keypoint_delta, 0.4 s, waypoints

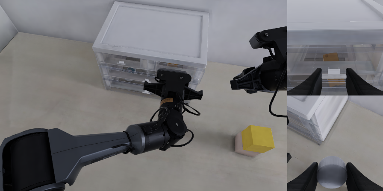R 250 361 270, -15 83 54, 97 1 25, 34. L 94 453 350, 18 30 94, 98 2 -19, 29. Camera 634, 0 85 53, 100 0 0

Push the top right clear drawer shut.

R464502515526501506460501491 L483500418493500502506500499
